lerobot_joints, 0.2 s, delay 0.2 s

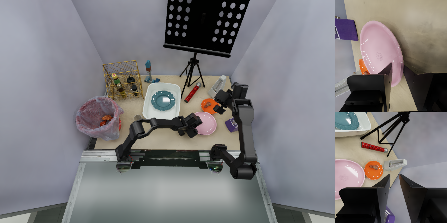R joints -3 58 70 -49 0 -60, 297 -322 305, 79 -5 -61, 50 -53 69, 20. L joints -67 122 78 -7 0 90, 208 -179 26, 24 -57 -78, -31 72 -62, 21. Camera -166 13 950, 48 0 -88, 0 -100 0
{"right_j1.pos": -2.9, "right_j2.pos": 57.7, "right_j3.pos": 69.6, "right_j4.pos": -49.4, "right_j5.pos": 0.3, "right_j6.pos": -59.7, "right_grip.pos": 24, "left_j1.pos": -66.8, "left_j2.pos": 122.2, "left_j3.pos": 77.9, "left_j4.pos": -7.4, "left_j5.pos": -0.2, "left_j6.pos": 90.0, "left_grip.pos": 25}

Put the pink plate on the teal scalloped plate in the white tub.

{"right_j1.pos": -2.9, "right_j2.pos": 57.7, "right_j3.pos": 69.6, "right_j4.pos": -49.4, "right_j5.pos": 0.3, "right_j6.pos": -59.7, "right_grip.pos": 25, "left_j1.pos": -66.8, "left_j2.pos": 122.3, "left_j3.pos": 78.1, "left_j4.pos": -7.6, "left_j5.pos": -0.2, "left_j6.pos": 90.0, "left_grip.pos": 0}
